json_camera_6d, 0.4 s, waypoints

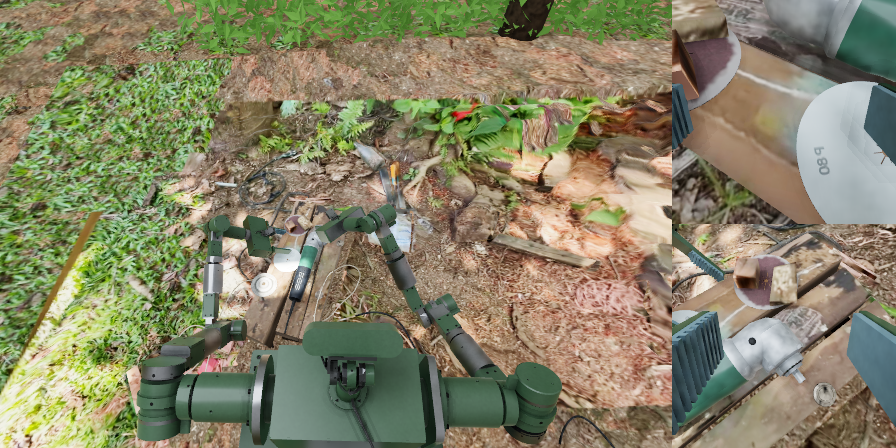R -34 -1 1348, -44 -1 90, 77 -51 37, 64. L -194 66 1455, 77 18 61, 28 76 -59, 86. Camera 1267, 2 -57 -82
{"right": {"position": [-0.034, -0.001, 1.348], "rotation": [-0.456, -0.857, -0.239, 0.773, -0.514, 0.372], "gripper": 0.064}, "left": {"position": [-0.194, 0.066, 1.455], "rotation": [0.565, -0.627, -0.536, 0.283, 0.758, -0.588], "gripper": 0.086}}

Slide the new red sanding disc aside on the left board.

{"right": {"position": [-0.034, -0.001, 1.348], "rotation": [-0.457, -0.856, -0.241, 0.772, -0.516, 0.372], "gripper": 0.064}, "left": {"position": [-0.164, 0.108, 1.423], "rotation": [0.437, -0.512, -0.740, -0.051, 0.807, -0.589], "gripper": 0.085}}
